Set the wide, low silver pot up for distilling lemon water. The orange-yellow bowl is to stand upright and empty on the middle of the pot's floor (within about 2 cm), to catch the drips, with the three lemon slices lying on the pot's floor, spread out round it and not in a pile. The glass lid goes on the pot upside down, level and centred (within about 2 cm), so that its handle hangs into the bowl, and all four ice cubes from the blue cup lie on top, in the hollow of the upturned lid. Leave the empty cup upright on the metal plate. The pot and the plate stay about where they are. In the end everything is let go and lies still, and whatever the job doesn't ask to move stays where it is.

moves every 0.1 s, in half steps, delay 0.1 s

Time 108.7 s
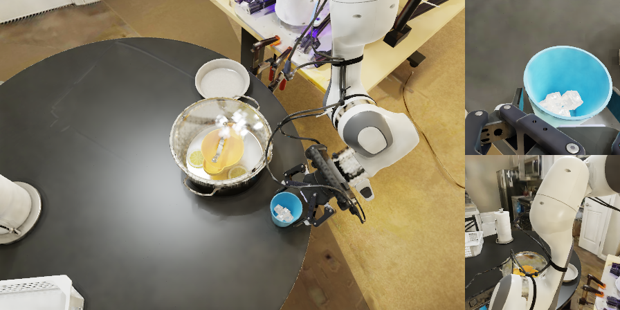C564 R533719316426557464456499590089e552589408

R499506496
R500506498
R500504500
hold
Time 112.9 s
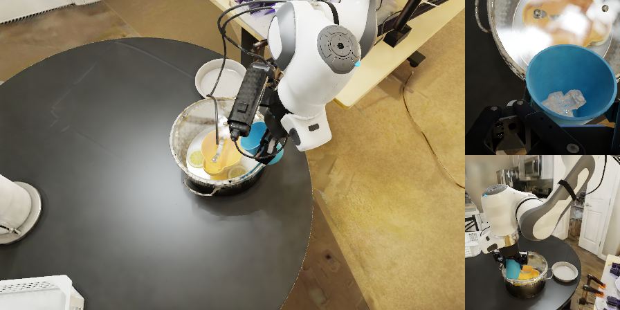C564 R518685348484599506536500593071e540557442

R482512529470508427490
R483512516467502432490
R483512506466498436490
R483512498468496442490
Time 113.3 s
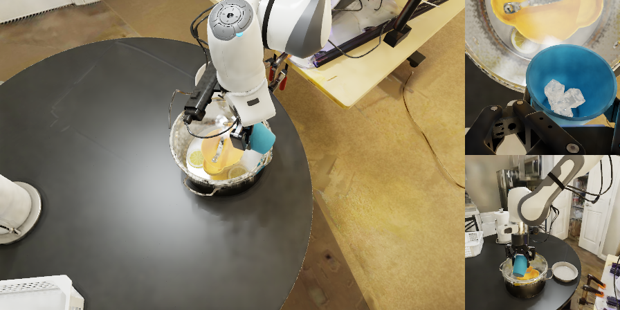C564 R513689354521598494542497591071e534556447

R486514491468494446490
R487512491470494445490
R488506484472494443490
R487498479470494443490
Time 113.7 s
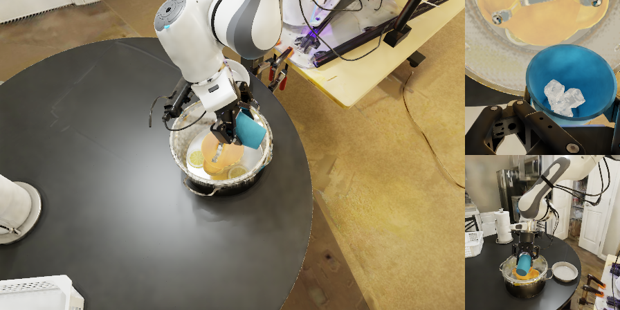C564 R510693358543589483541497591071e524559449

R483492473470496445490e397554506
R481488472469496448490
R480486470469498450490
R480482470467498450490
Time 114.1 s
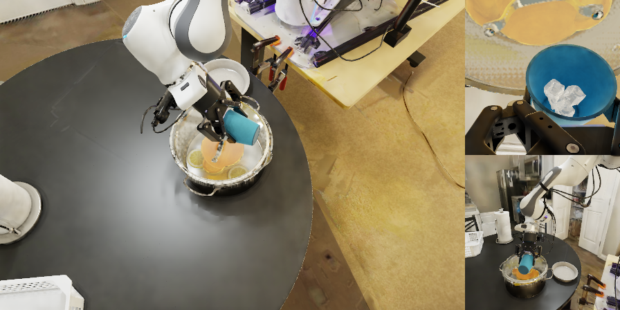C564 R507694360562575476540495591071e512565450

R478480470467498450490
R477476473467498448490
R475474473467500448490
R471470474465500447490
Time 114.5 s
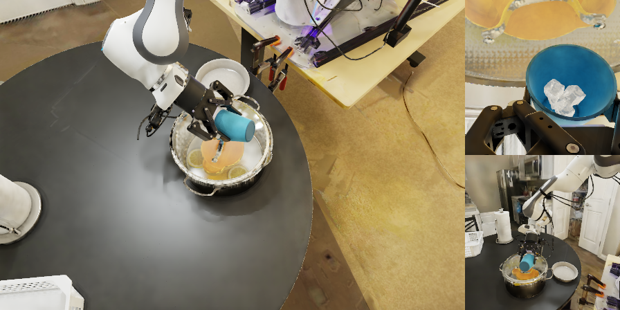C564 R504694361577557471539494592071e501573452

R469468474464502445490
R469468474466502451490
R471470474469502458490
R479474472475502471490
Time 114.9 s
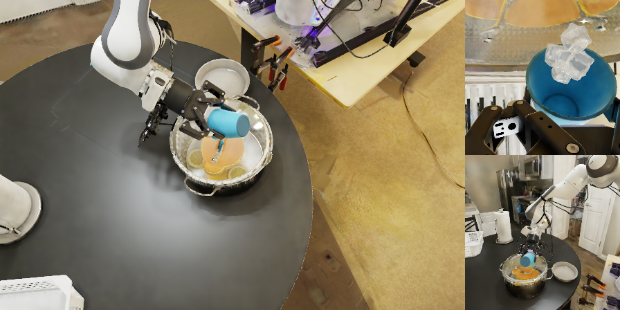C564 R501692362587536466539494592071e491583455

R485476471479502482490
R491474471483502490490
R493472473484500494490
R494472477485500495490
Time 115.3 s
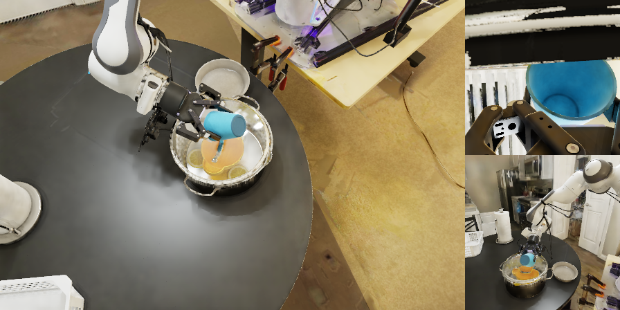C564 R500692361588530464539495592071e488588456

R493474479486500495490
R492482483489502496490
R495492489493500498490
R499500494
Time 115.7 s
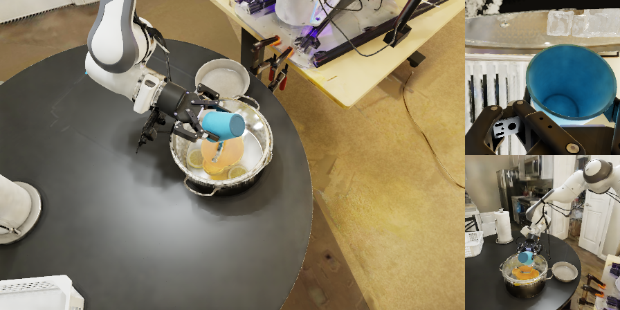C564 R499688358589527462539499592071e488588455

R501504498
R502506500
R500504500
hold
